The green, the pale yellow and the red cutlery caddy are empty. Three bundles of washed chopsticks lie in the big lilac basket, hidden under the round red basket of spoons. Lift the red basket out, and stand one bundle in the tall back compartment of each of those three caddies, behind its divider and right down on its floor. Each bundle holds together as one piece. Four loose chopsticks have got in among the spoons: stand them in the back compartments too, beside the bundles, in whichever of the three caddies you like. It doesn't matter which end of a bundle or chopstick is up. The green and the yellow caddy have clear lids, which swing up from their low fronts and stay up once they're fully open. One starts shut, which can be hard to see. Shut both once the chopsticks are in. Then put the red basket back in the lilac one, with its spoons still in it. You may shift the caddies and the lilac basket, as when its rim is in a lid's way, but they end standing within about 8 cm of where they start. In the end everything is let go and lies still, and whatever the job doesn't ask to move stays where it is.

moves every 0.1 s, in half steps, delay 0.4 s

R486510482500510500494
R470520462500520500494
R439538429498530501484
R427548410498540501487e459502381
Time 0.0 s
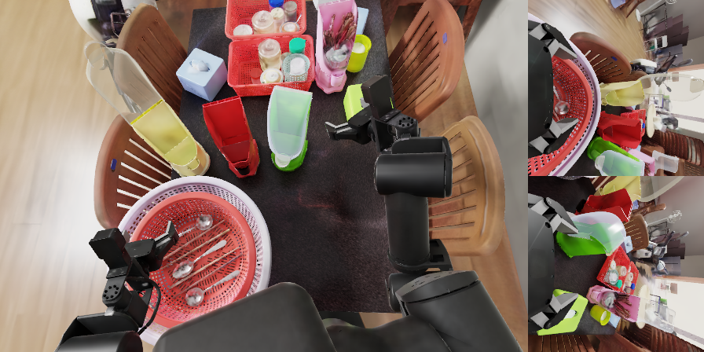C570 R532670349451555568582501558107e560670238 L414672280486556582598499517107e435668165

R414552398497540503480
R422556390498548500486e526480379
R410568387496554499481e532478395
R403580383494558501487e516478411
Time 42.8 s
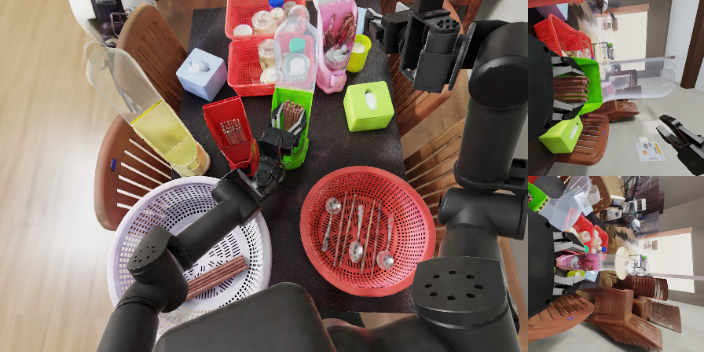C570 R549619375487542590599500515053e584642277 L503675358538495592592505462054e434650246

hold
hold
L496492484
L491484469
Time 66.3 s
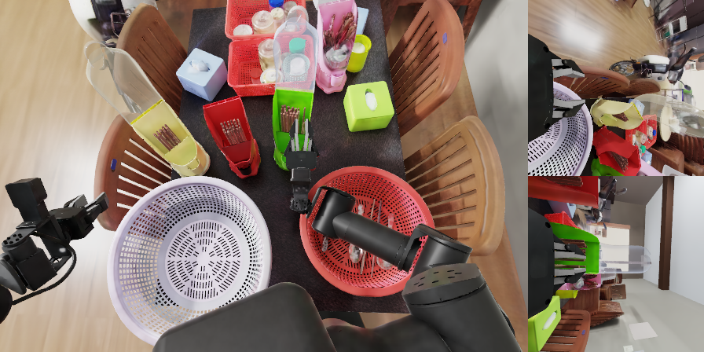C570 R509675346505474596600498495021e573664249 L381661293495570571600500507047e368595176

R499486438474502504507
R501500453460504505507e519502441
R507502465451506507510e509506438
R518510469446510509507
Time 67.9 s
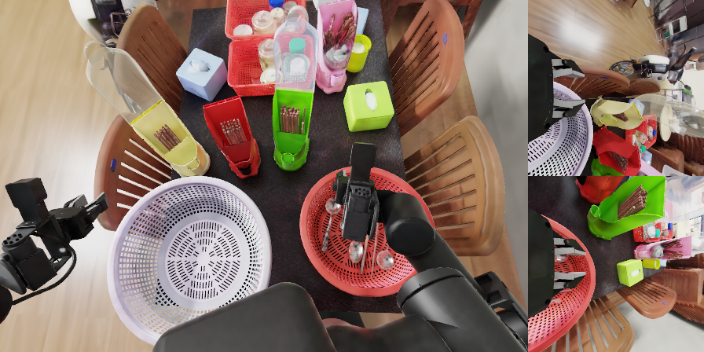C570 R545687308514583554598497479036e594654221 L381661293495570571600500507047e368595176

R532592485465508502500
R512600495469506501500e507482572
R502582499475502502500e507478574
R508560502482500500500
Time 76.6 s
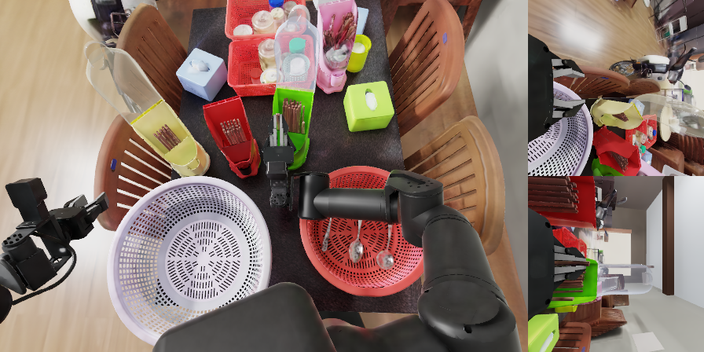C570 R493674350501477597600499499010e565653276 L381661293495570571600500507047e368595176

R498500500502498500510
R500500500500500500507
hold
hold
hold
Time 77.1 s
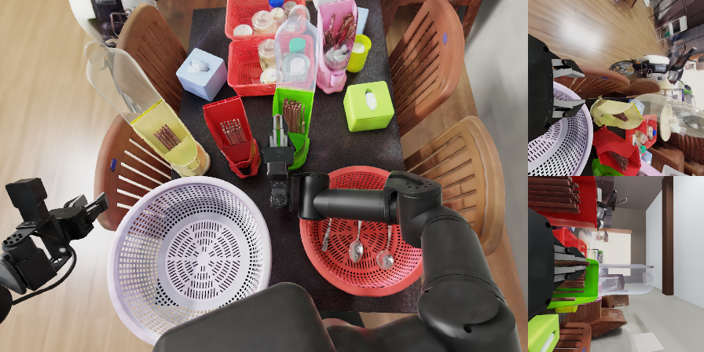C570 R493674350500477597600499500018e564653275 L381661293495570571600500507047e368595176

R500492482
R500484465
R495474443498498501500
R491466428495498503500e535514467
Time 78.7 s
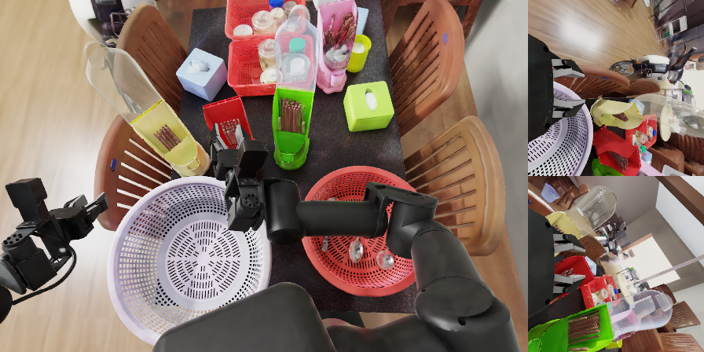C570 R459647330470522593585551515053e556657272 L381661293495570571600500507047e368595176

R414434549466480537500
R412436557466480537500
R413436567466482537500e447434555
R413436567464482537500e454422561
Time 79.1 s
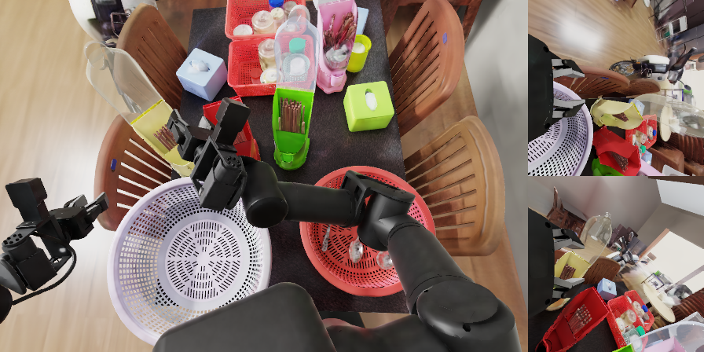C570 R439635333448535578565575509063e543654277 L381661293495570571600500507047e368595176

R415438570470484532500
R412442565470484530500
R417468560478490513500e443406538
R424486558490498500500e459374550
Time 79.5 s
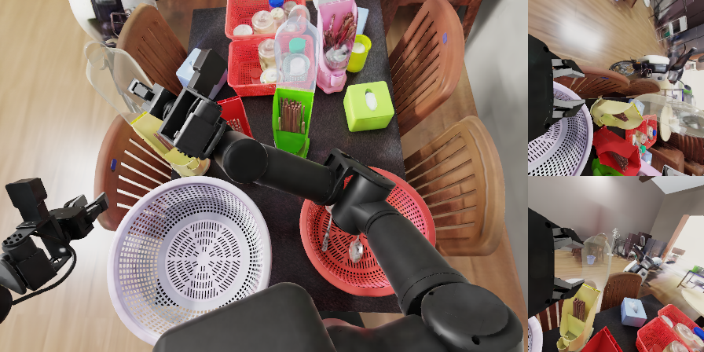C570 R420624345427537557541591494063e530644284 L381661293495570571600500507047e368595176

R438508544499500489500
R452520536501502488500
R470520523502502492500
R485516519506502491500
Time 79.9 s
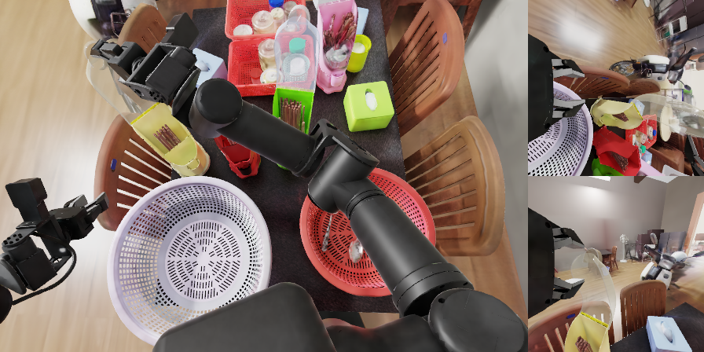C570 R402618356418536544530593480063e520627291 L381661293495570571600500507047e368595176

R495510511503500495500
R503500511508500494500
R501498504
R502498500
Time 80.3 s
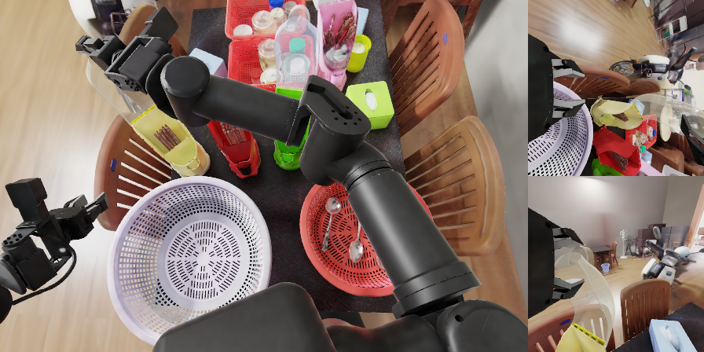C570 R394623360419540543533592477063e515609296 L381661293495570571600500507047e368595176

hold
hold
hold
hold
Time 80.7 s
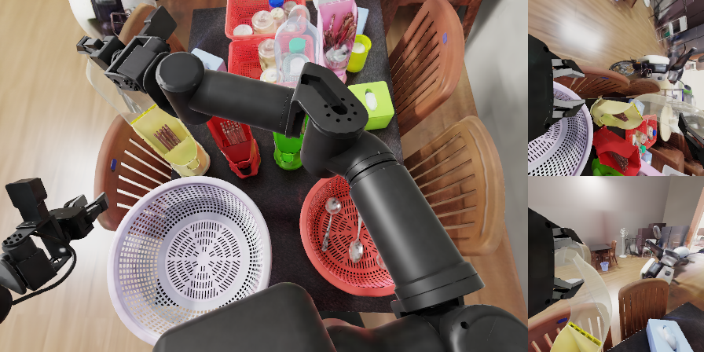C570 R394623361420541544536591480063e515604296 L381661293495570571600500507047e368595176

hold
R506510499
R511522497500502500500
R515522489
R515512481e521532505
R522506470e533536508
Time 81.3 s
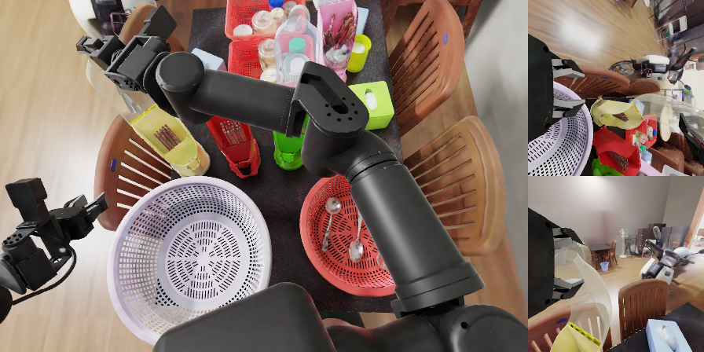C570 R395623361420540545535591481063e516605297 L381661293495570571600500507047e368595176

R528506462
R537506451
R540506446500500502500
R546504439500500502482
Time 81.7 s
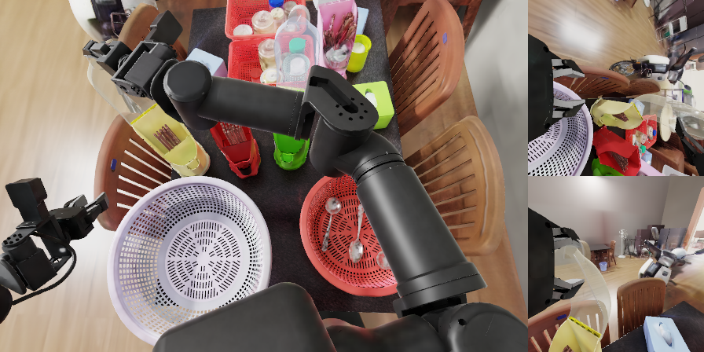C570 R399624358421540546535592481064e521609298 L381661293495570571600500507047e368595176

R548504431500498502482
R553516427500498500480
R557530426500498500489
R556544423501498504495
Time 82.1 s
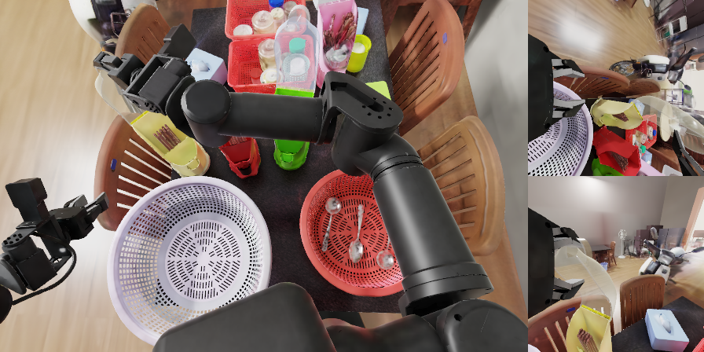C570 R407624348421539547534592481059e532614300 L381661293495570571600500507047e368595176

R558556424502498507500
R554576425504498509513
R551588428503498511513
R539608442502498509519
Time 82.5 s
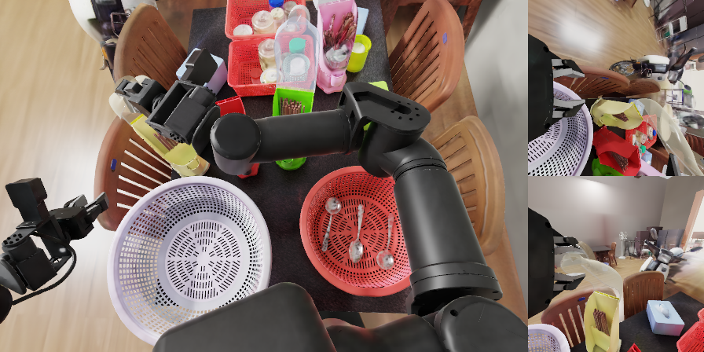C570 R419627335420536548532593482040e544620300 L381661293495570571600500507047e368595176

R529618458501498504512
R516628477500500502516
R506628491500500502511
R495628505498500500514
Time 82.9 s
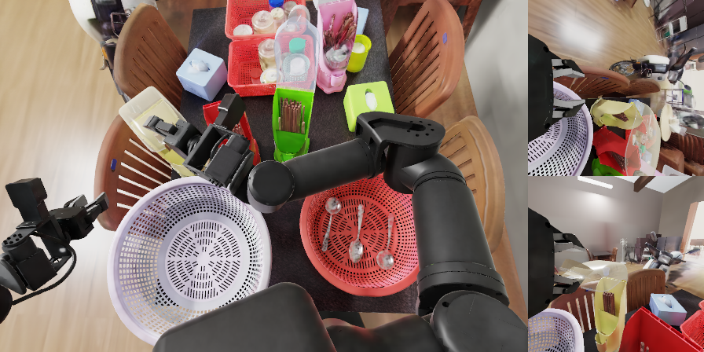C570 R428642322417527548524596487055e555631295 L381661293495570571600500507047e368595176

R486624515497500497509
R512582501499500498507
R544544482
R551516476
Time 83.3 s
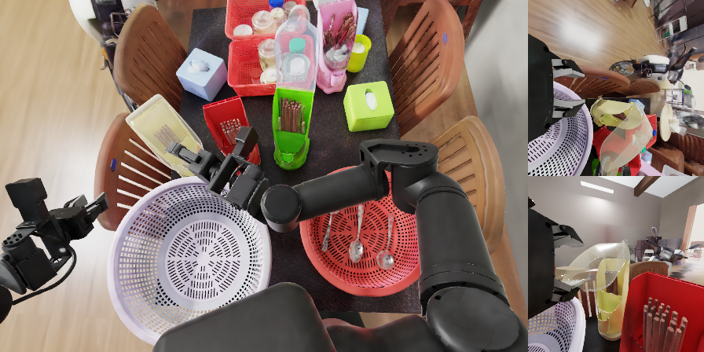C570 R430667320416525548521597488073e558641289 L381661293495570571600500507047e368595176

R544506474
R523500483
R506502491
R500500498
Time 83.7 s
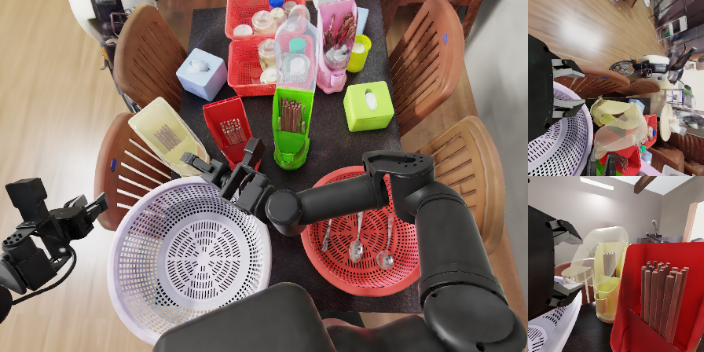C570 R435678319416526548523597488079e561644286 L381661293495570571600500507047e368595176

hold
hold
hold
hold
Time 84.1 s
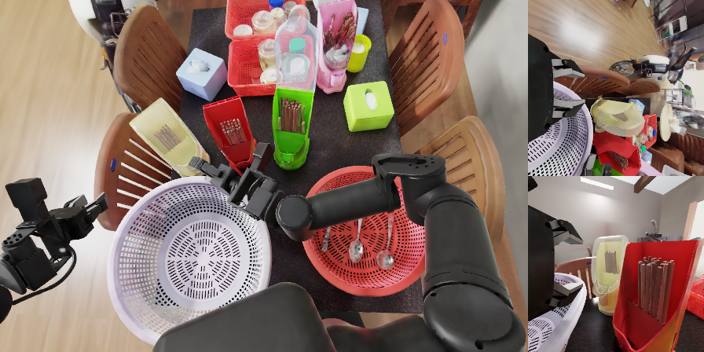C570 R438678317416526548523597487079e565644285 L381661293495570571600500507047e368595176

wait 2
R520480503498510500500
R539460508498518500500
R564430509496528499493
R585412515494538499493
R590400512494540499489
R590402510494540499493
R584402517496538499491
R581406522496536499494e472492514
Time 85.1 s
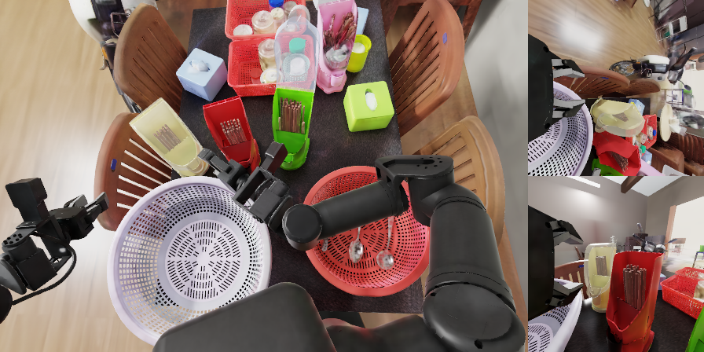C570 R449668319426528561521596482076e567643285 L381661293495570571600500507047e368595176

R587414542496542499494
R600410562494550499500
R609408583494556499500
R623420604490560498500e440654349
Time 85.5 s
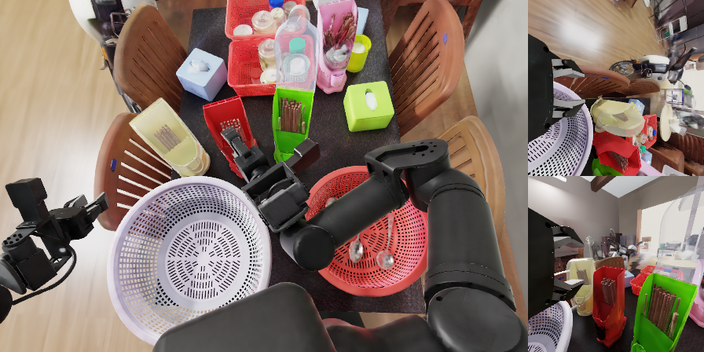C570 R469647323448532579516595472064e564640288 L381661293495570571600500507047e368595176

R631438621486562497500e399624366
R638446635484564498500e371576404
R628458632484560500500e368526457
R596464612487546503500
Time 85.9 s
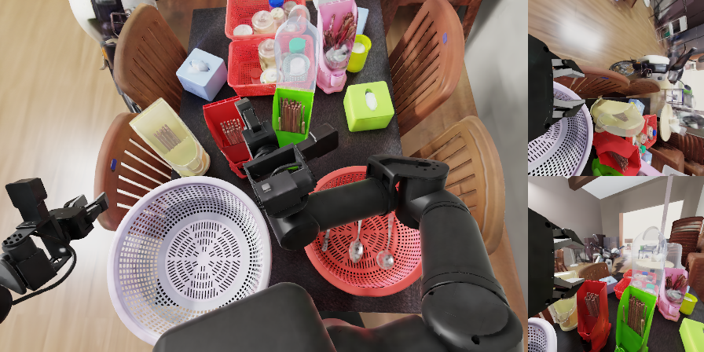C570 R480629333468531589510595470061e557650280 L381661293495570571600500507047e368595176

R550478599489524501500
R526494597489510503500
R514516578489504501500e521460559
R510526560491502502500e535466550
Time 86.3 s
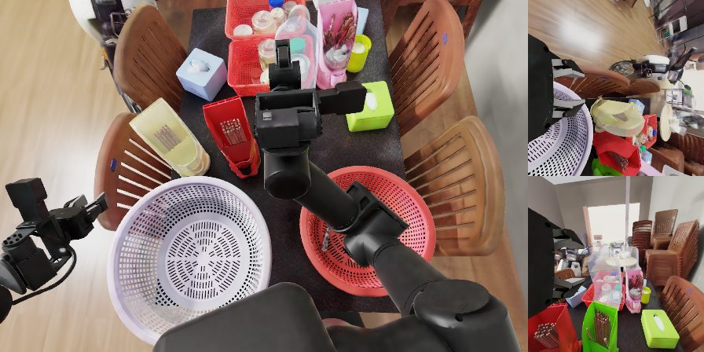C570 R502619357504539592499592461061e539659269 L381661293495570571600500507047e368595176

R507526539494502499500
R501520523
R498512510e514492512
R497504503e516492512
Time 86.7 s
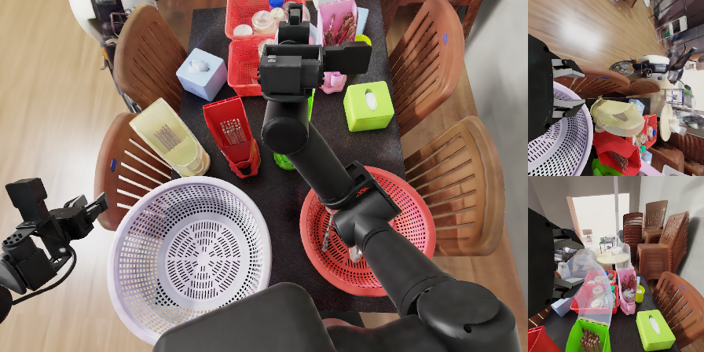C570 R506622374507546588496589454061e536653277 L381661293495570571600500507047e368595176

hold
hold
hold
hold
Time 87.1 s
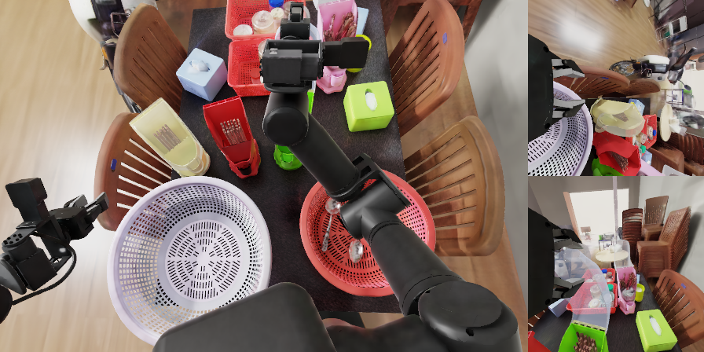C570 R506624377508547588496589454061e539652280 L381661293495570571600500507047e368595176

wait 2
R497512495
R496524491498498500500
R496518483
R495508478e520500503
R492508465e516502500
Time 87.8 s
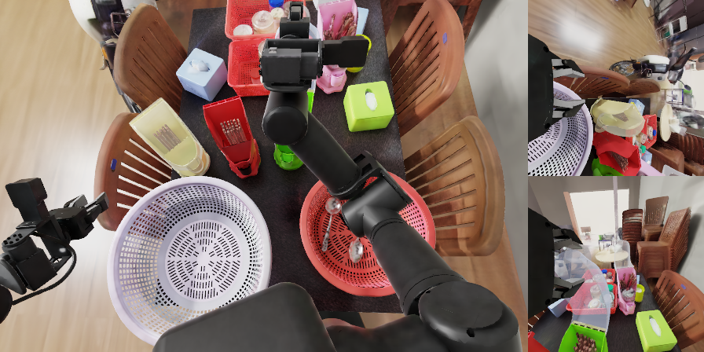C570 R506625376508547588496588453061e540651280 L381661293495570571600500507047e368595176

R491508454
R487508443500500500493
R489510437500500502493
R486512431502500500486
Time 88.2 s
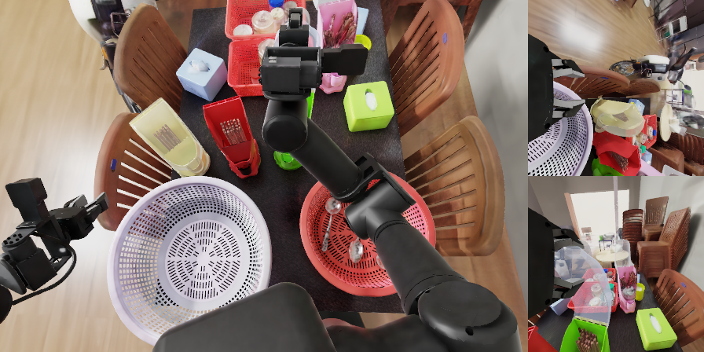C570 R505625372508546588496589454062e540654277 L381661293495570571600500507047e368595176

R488514425506500501488
R483524418506498501486
R480530413506498499491
R479540410509498498500
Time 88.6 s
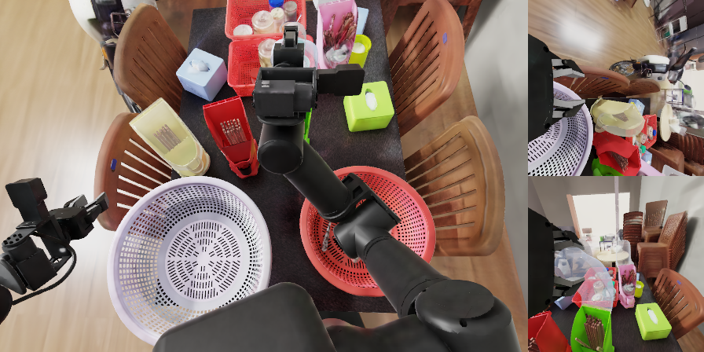C570 R503625360508544589497590456054e535660268 L381661293495570571600500507047e368595176

R479546408511498499500
R479560408513498499514e546524437
R479570410515498499514e555518445
R482588432511498497519
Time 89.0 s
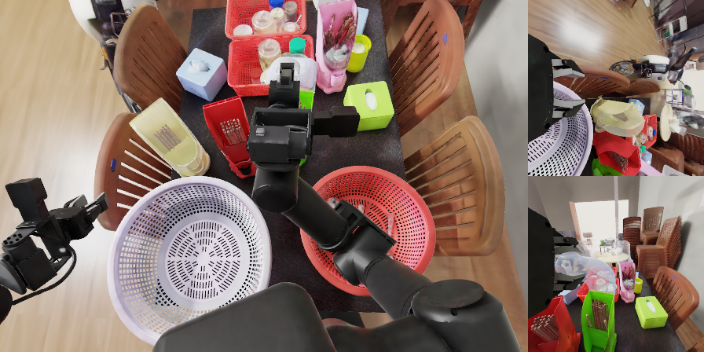C570 R500629343508538592497593462040e537666255 L381661293495570571600500507047e368595176

R486604449507498496512
R493616469505498495515e543502494
R494620482503498497510e536496519
R499610506503498497513
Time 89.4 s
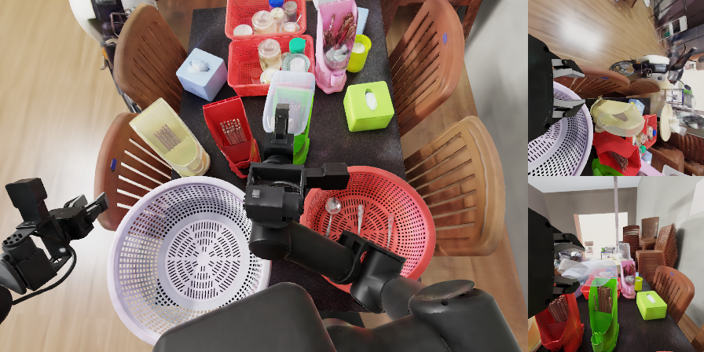C570 R496642326508528596496596472055e544670244 L381661293495570571600500507047e368595176

R498606516500498498509
R503600530501500496508
R503596540
R501562502e500508467
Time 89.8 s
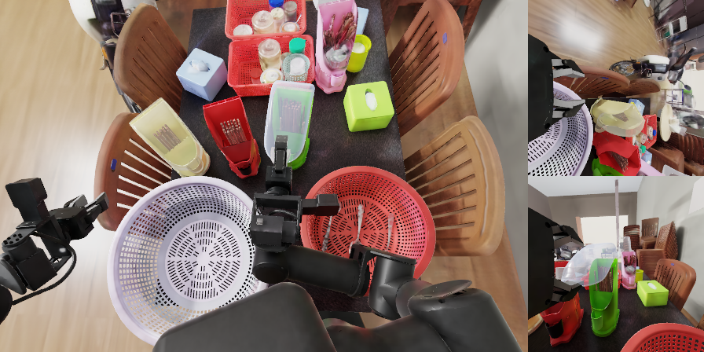C570 R496664323508526596497597474070e550671242 L381661293495570571600500507047e368595176

R501538463e499512444
R498524448
R499508452
R498502473
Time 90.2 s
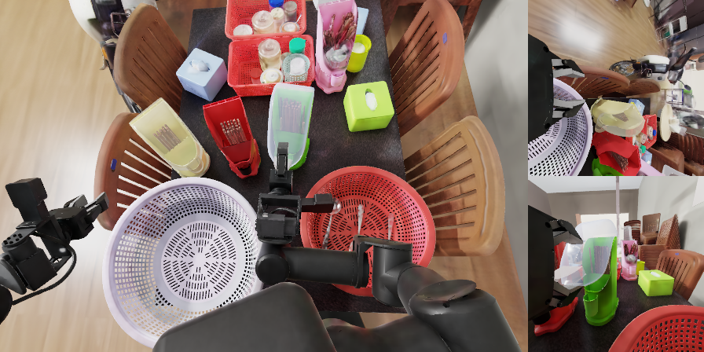C570 R496684328508524597499597476079e551670245 L381661293495570571600500507047e368595176

R499504489
hold
hold
R505480495 L526504494495502495500
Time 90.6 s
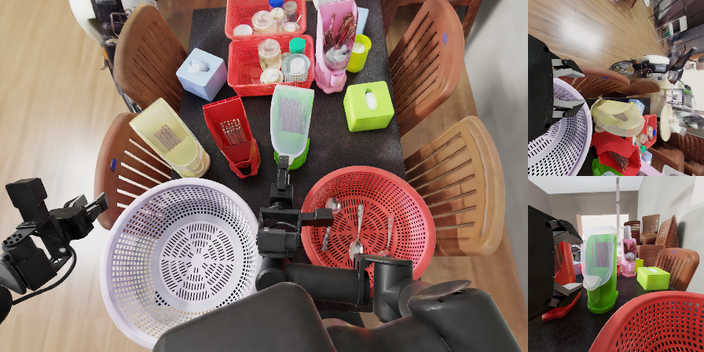C570 R496687320508525596499597475079e551671238 L381661293495570571600500507047e368595176

R514462493 L555510487490502491500
R533442498500496492500 L597514481487502485500
R548426499498492481500 L625516477484502480500
R566422506498486465500 L636518474483502477500
R574424510499480454500e635456556 L636514476483502477500
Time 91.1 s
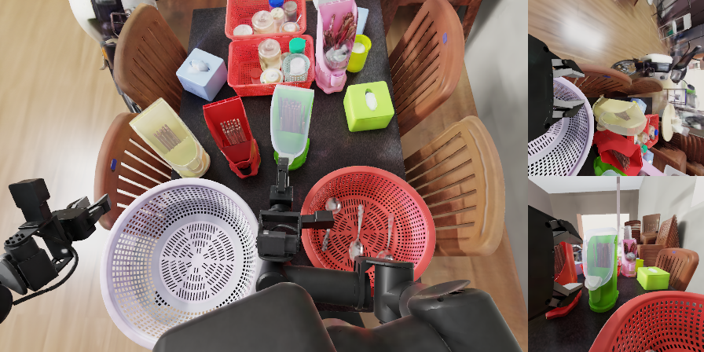C570 R497683319507525596498597475079e555671237 L386663291497574567600497507047e368599177

R576420519500476449500e646428583 L636518474481504477500
R568414525500474449500 L638518474481504475500
R565416539500474449500 L639520472481504477500
R566416551502474449500 L637520470481504477500e542594547
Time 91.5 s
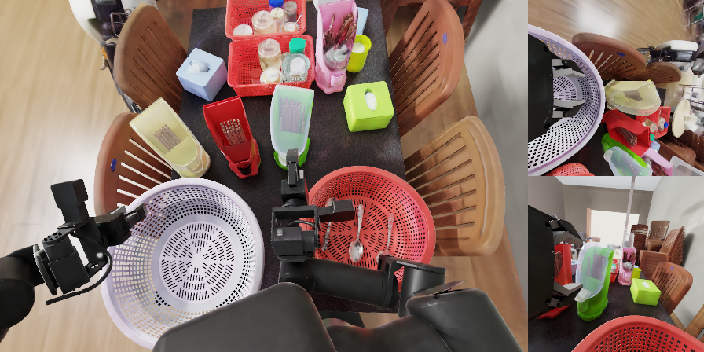C570 R508669319503527596524593473079e572665240 L411667285508582557598484509047e369614183

R565414570502474449500e607316584 L637520470481504475500e549590545
R560414583502474449500e588300563 L638522468481502475500
R559412597504474450500 L638526466479502476500
R559414603504476450500 L639528464479504476500
